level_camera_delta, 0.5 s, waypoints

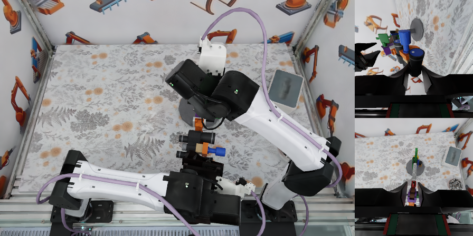R 76 604 435, 6 56 83, 100 0 -8, 31. L 47 684 263, 26 57 78, -4 81 -58, 37. Camera 948, 1 87 50, 100 -1 0

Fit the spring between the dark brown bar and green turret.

R503493500503502501501 L501506497497500501463
